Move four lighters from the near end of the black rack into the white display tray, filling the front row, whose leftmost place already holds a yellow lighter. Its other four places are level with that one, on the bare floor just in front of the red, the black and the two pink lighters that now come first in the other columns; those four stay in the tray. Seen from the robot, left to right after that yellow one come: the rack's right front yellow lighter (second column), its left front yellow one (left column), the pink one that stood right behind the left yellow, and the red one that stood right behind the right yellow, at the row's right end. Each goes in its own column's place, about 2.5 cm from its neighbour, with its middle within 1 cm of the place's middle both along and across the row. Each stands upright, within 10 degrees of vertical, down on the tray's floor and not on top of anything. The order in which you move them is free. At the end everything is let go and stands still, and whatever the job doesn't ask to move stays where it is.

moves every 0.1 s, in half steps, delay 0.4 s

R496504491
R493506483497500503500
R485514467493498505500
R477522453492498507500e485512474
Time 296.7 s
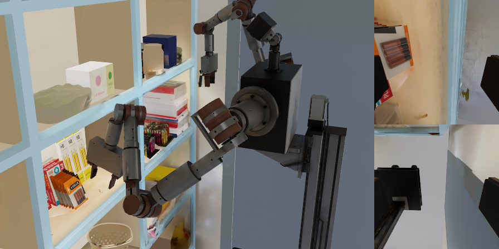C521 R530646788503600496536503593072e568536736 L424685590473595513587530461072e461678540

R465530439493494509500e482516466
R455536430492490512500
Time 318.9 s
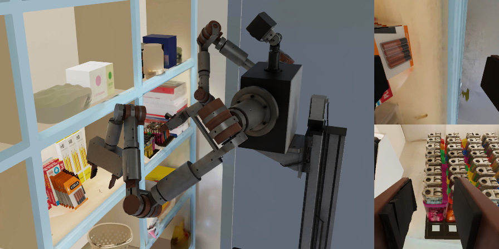C521 R468690740421558523528500596029e522583764 L424685590473595513587530461072e461678540

R500500500500500500494
R500500500500500500504
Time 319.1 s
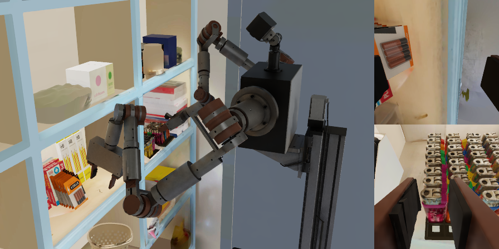C521 R468690740422558523528500596022e522583764 L424685590473595513587530461072e461678540

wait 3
R500492500
R500482500
R498468501
R498458501
R502452488500502500500
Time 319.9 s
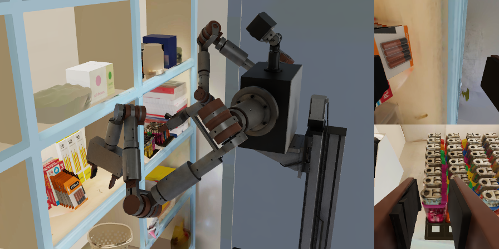C521 R468690740422558523528500596022e522582764 L424685590473595513587530461072e461678540

R507450476500504500500
R508462445501504502500
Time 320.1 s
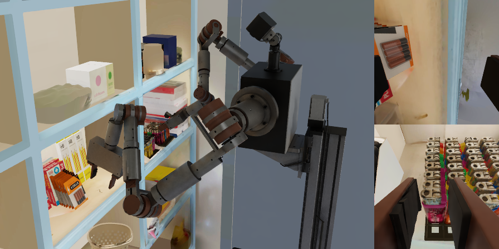C521 R468688740422558523528500596022e523580764 L424685590473595513587530461072e461678540

R509476419501504502500
R494492410500504500500e496498413
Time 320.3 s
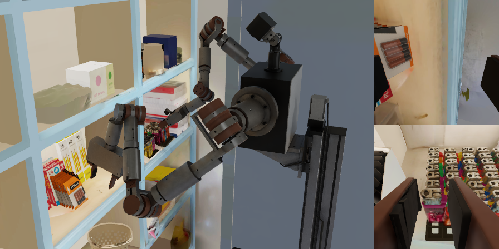C521 R468684740422558523528500596022e525576765 L424685590473595513587530461072e461678540

R480498411500504500500e495508416
R472506419500504500500
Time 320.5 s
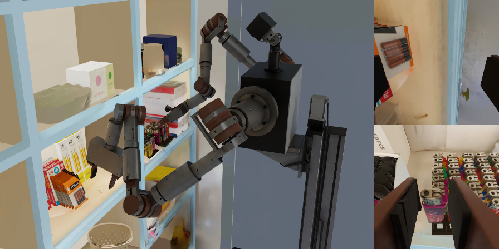C521 R469679736422558524530500595022e526573762 L424685590473595513587530461072e461678540

R468514425500504500500
R478530455500504500500
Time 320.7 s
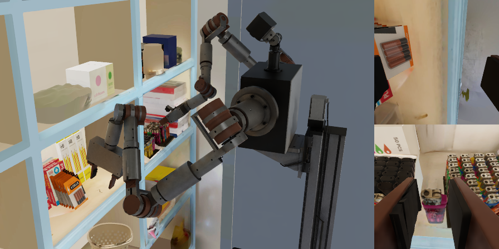C521 R470677727423558526532500595022e526572754 L424685590473595513587530461072e461678540

R489544483499504498500
R497538497e481546506
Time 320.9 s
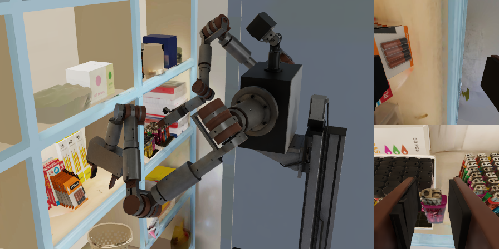C521 R467677718423558527533500594022e525574745 L424685590473595513587530461072e461678540

R498524501e483538516
R500514500
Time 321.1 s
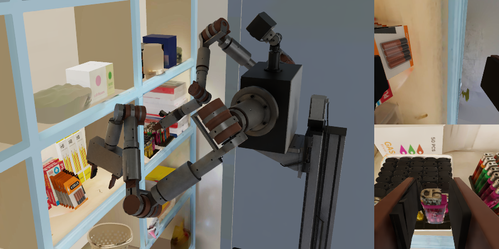C521 R464679711423558528534500594022e524577740 L424685590473595513587530461072e461678540

R500504500
hold
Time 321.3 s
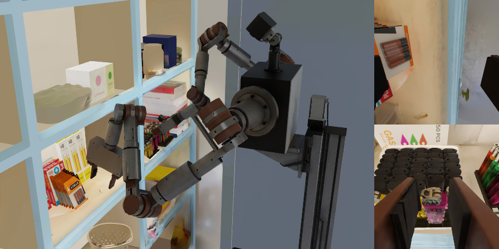C521 R463683710424558529536500593022e522581738 L424685590473595513587530461072e461678540

hold
R498508501
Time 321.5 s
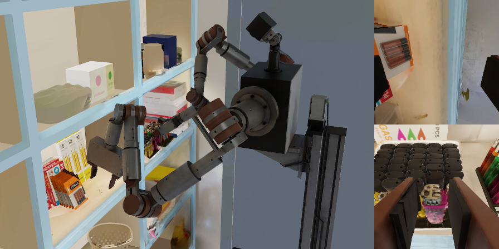C521 R463685710424559529536500593022e521584739 L424685590473595513587530461072e461678540

R497516503
R495520504
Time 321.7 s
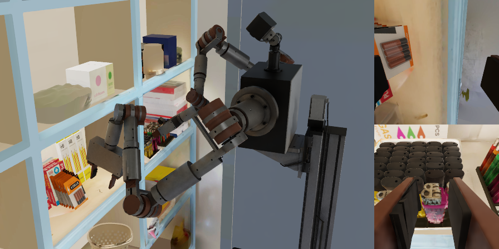C521 R463686710425559529536500593022e520585739 L424685590473595513587530461072e461678540

R494522502
R493514503e489526511
R491508504e491522514
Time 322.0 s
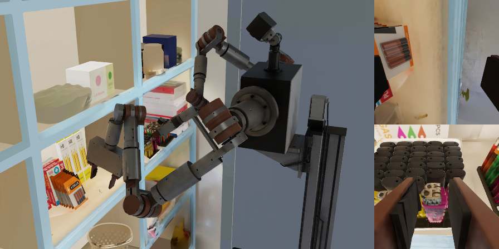C521 R463686710424559529536500593022e520585740 L424685590473595513587530461072e461678540

R493504503
hold
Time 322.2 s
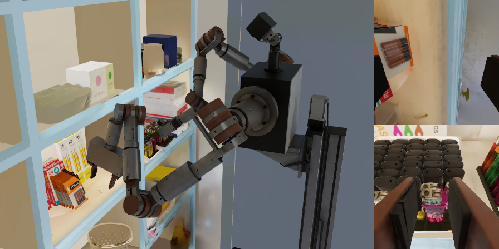C521 R462688711424558530536499593022e520587740 L424685590473595513587530461072e461678540

R500500500501500502514
R500500500501500502507
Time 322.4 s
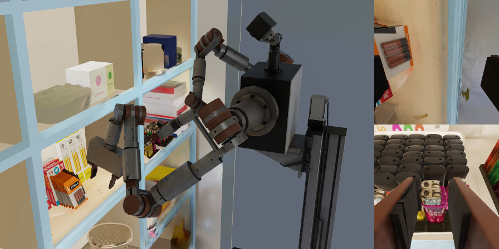C521 R461690711424558529536500593022e519589741 L424685590473595513587530461072e461678540

hold
hold
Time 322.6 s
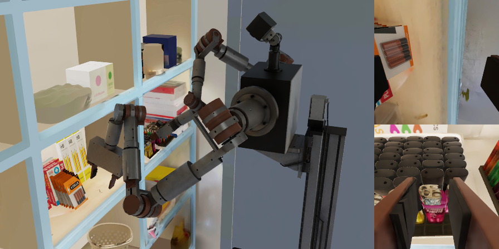C521 R460690711424558530537500593022e518590742 L424685590473595513587530461072e461678540

hold
hold
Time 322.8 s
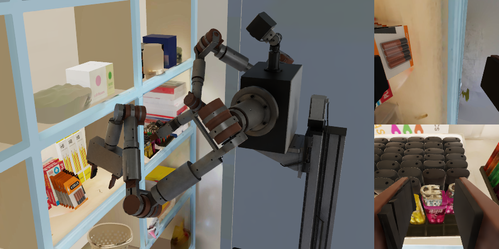C521 R460690711424558530536500593030e518590741 L424685590473595513587530461072e461678540

hold
hold
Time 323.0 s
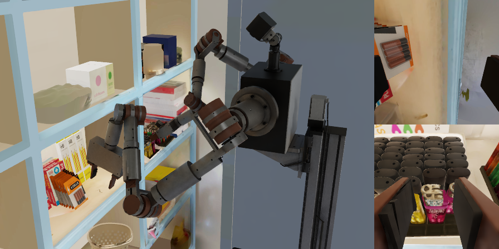C521 R460690711424558529536500593029e518590741 L424685590473595513587530461072e461678540

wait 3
R504500499
R507498497
R511494496
R515492494
R519484494
R522476496
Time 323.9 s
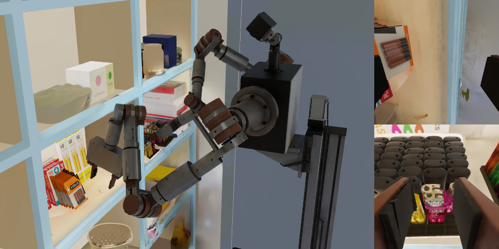C521 R460690711424558530536500593029e518590741 L424685590473595513587530461072e461678540

R523480521500496500500
R526488548
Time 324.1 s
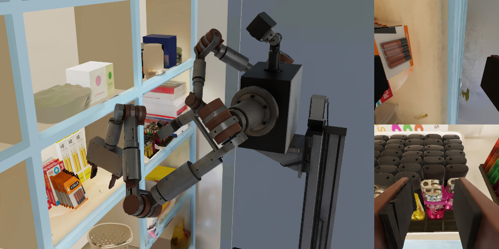C521 R462690711424558530536500593029e518590741 L424685590473595513587530461072e461678540

R525496570500496500500
R527500578
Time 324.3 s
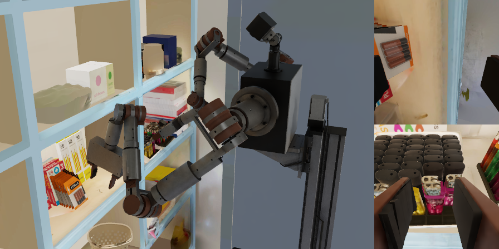C521 R464688710424558530536500593029e519588741 L424685590473595513587530461072e461678540

R528502581500496500500
R529502583500494500500
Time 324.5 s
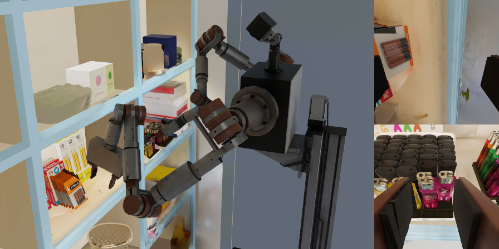C521 R467686711424558528535500594029e520586742 L424685590473595513587530461072e461678540

R525502578
R522502573502496499500e515478543
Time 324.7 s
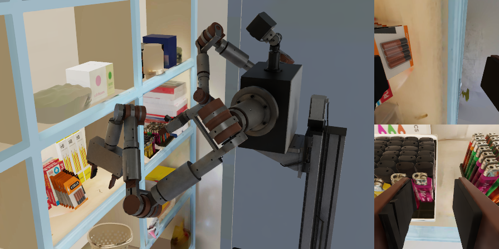C521 R470686721423558527533499594029e520583749 L424685590473595513587530461072e461678540

R509510555e510488530
R495514541
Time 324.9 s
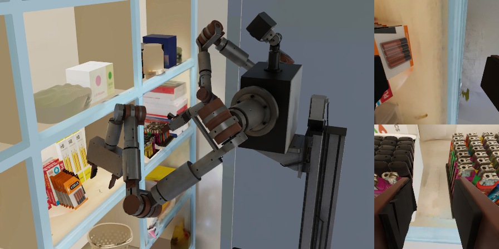C521 R473686729423558526531500595029e521582755 L424685590473595513587530461072e461678540

R490514523500498500500
R488512509
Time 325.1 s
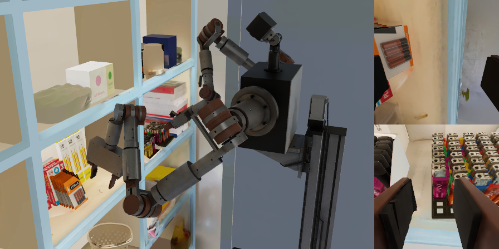C521 R475686735422558525531500595029e522581760 L424685590473595513587530461072e461678540

R493506503
hold
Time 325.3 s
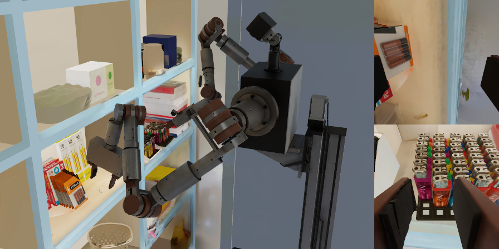C521 R476687743422558524529499596029e523579764 L424685590473595513587530461072e461678540

hold
hold
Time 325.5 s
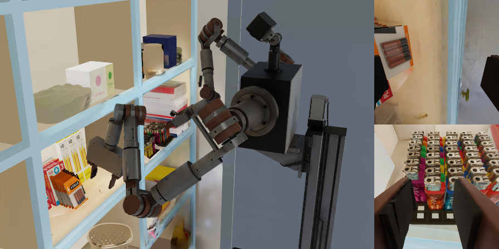C521 R475688744422558524528499596029e523580766 L424685590473595513587530461072e461678540

R493504503
R483510505497500499500
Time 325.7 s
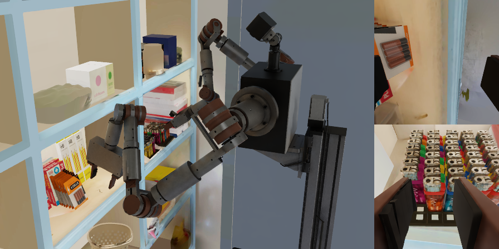C521 R474689745422558524528499596029e523580766 L424685590473595513587530461072e461678540

R481506506
R483502507
R489500504
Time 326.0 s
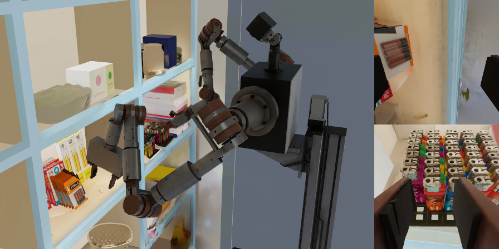C521 R474689745422558524528499596029e523581767 L424685590473595513587530461072e461678540

R496500501
R498500501500500500486
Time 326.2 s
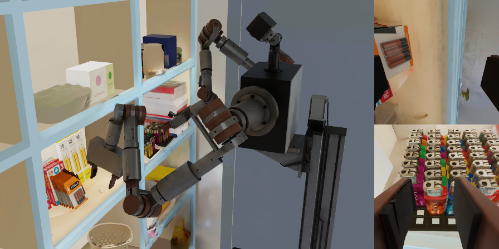C521 R472690745422558523528500596029e523581768 L424685590473595513587530461072e461678540

R500500500500500500486
R500500500500500500493
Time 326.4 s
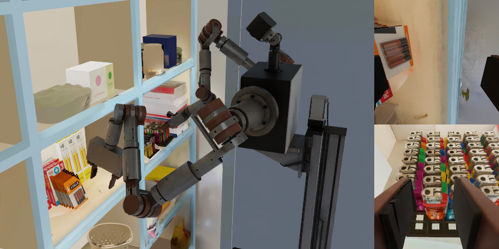C521 R470690746422558523528500596029e523581768 L424685590473595513587530461072e461678540

R500500500500500500494
R500498500500500500494
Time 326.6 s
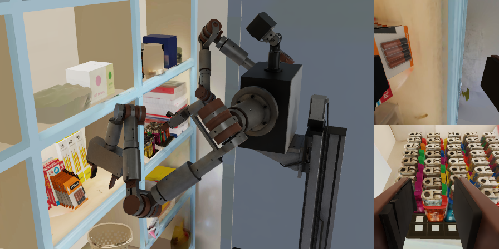C521 R470690746422558523528500596026e523581769 L424685590473595513587530461072e461678540

R500500500500500500504
hold
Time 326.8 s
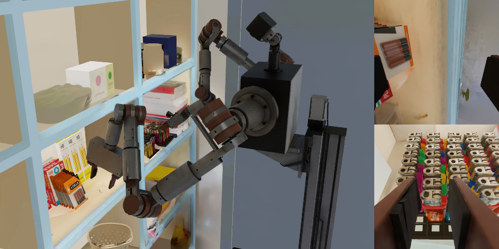C521 R470690746422558523528500596022e523581769 L424685590473595513587530461072e461678540

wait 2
R500490500
R500482500
R498468501
R500458500
R501452487
R503452475501504502500
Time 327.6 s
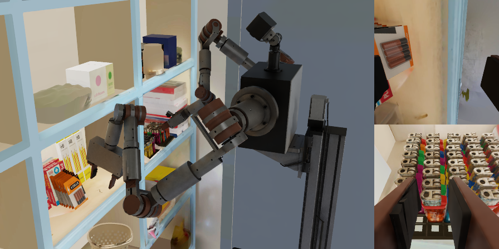C521 R470689746422558523528500596022e524580769 L424685590473595513587530461072e461678540

R500464446
R501478420501504502500
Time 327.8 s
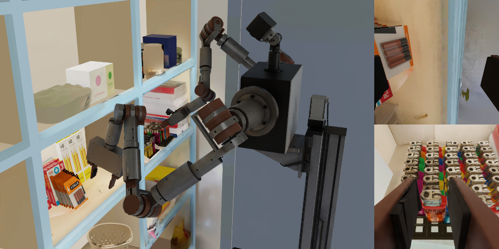C521 R470686746422559523528500596022e526577769 L424685590473595513587530461072e461678540

R496488409500504500500
R491494407500504500500e493502412
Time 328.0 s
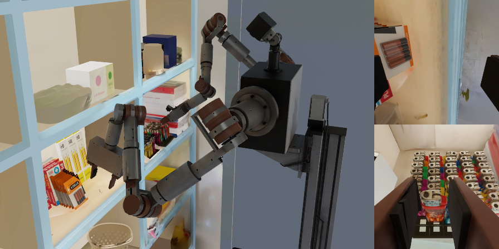C521 R471681744423559524529500596022e527573768 L424685590473595513587530461072e461678540

R480504418500504500500e490514420
R470512426501504502500
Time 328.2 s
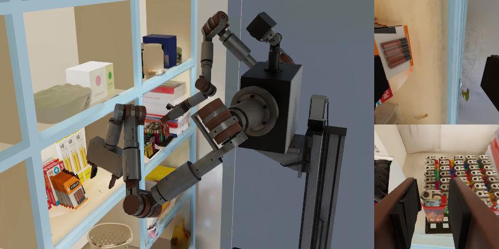C521 R471678738423558525531500595022e527571762 L424685590473595513587530461072e461678540

R479528457
R489544483500502500500
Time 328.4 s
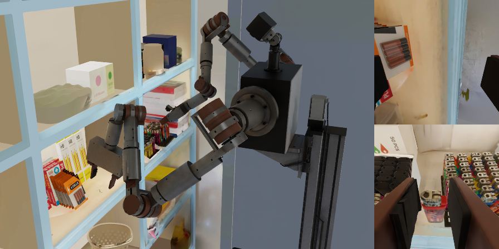C521 R470677728423559526532500595022e526571754 L424685590473595513587530461072e461678540

R495538498
R500526500e483538516
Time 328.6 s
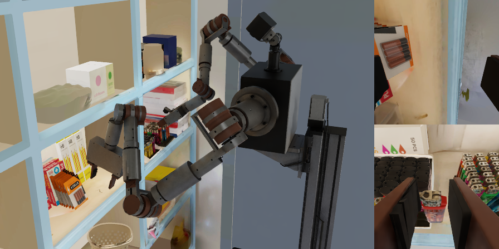C521 R467677720423558528534500594022e525573746 L424685590473595513587530461072e461678540

R500510500e487526520
R502506499
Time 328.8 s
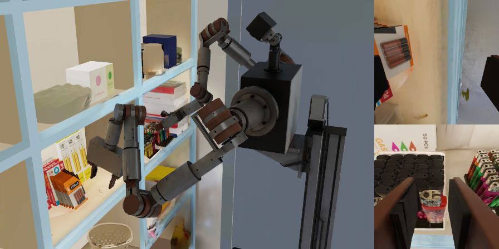C521 R466680716423558528535500594022e524577741 L424685590473595513587530461072e461678540

hold
hold
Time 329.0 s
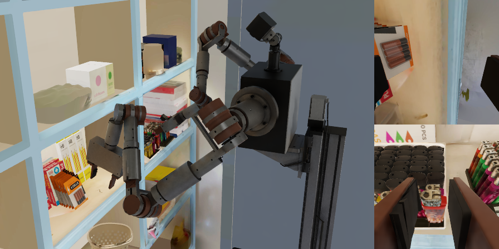C521 R465684716424558529535500594022e522580741 L424685590473595513587530461072e461678540

hold
R496508500502502499500
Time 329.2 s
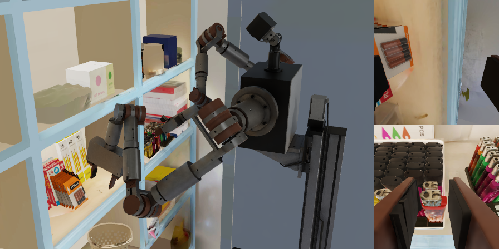C521 R465685716424558529536500593022e521583743 L424685590473595513587530461072e461678540

R494514500
R494520502
R495520504e490526517
R493514505e491524521
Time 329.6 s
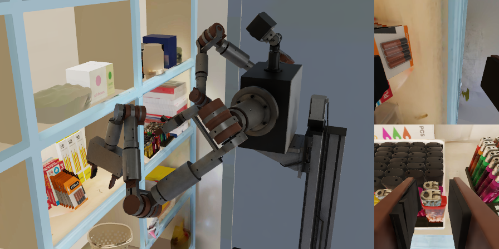C521 R465685716424558529536500593022e521583743 L424685590473595513587530461072e461678540

R493510503
R494504502
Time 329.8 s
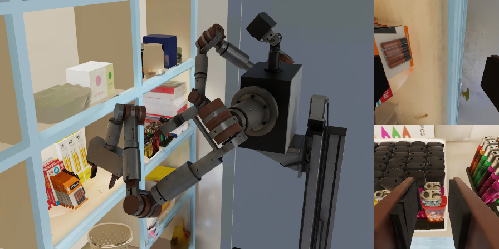C521 R465686716424558530536500593022e520584742 L424685590473595513587530461072e461678540

R496500501
R496500501499500498514
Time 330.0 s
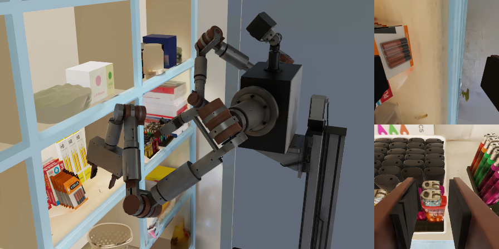C521 R464689716424558530536499593022e519587743 L424685590473595513587530461072e461678540

R498500501499500498507
hold
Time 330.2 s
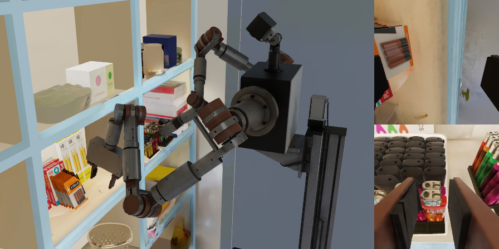C521 R463689716424558530536499593022e519588744 L424685590473595513587530461072e461678540

hold
hold
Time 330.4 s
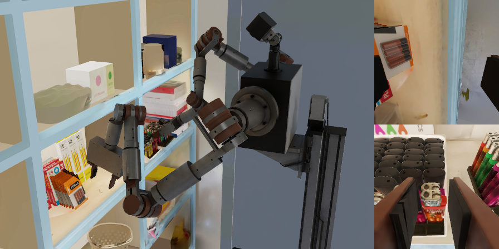C521 R463689717424558530536499593026e519588745 L424685590473595513587530461072e461678540

hold
hold
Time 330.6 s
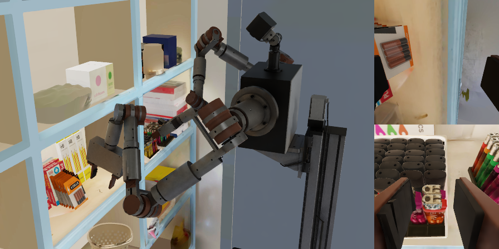C521 R462689717424558530536499593030e519588745 L424685590473595513587530461072e461678540

hold
hold
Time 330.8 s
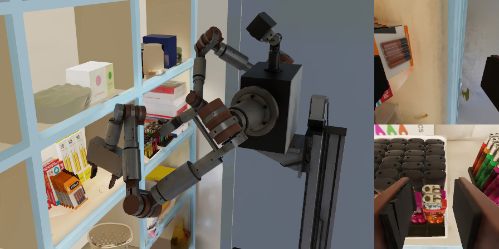C521 R462689717424558530536499593029e519588745 L424685590473595513587530461072e461678540

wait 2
R504498499
R507498497
R512496493
R516492491
R520482490500500500514
R522474489500500500514
R522470474500500500529
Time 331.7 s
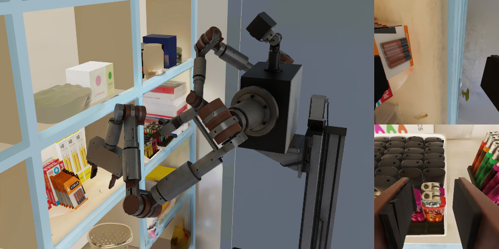C521 R463689717425558530536499593029e519588745 L424685590473595513587530461072e461678540

R524468458500500500525
R521472455498498501510
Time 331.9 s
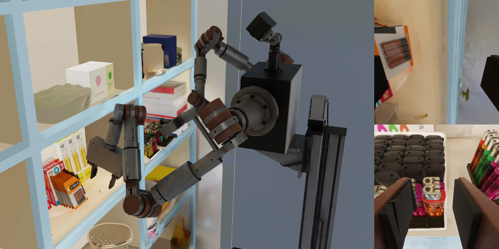C521 R465688716425559530536499593034e519587744 L424685590473595513587530461072e461678540

R518478458
R512486471
